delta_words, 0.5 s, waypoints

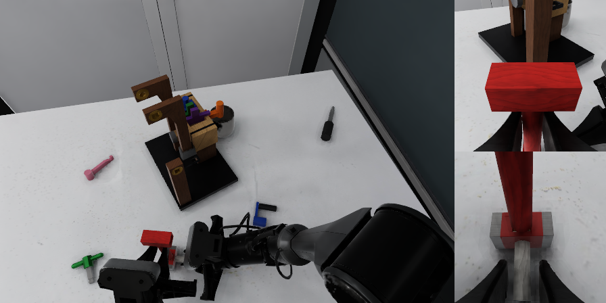R -84 625 161, -76 65 7, 9 0 100, 22. L -127 534 154, 8 37 92, 100 -1 -8, 16. Camera 646, 0 81 58, 100 0 0

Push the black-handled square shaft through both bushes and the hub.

R right 39 up 35 away 10 cw 2 open 1 L up 3 away 1 tipaway 0 close 16
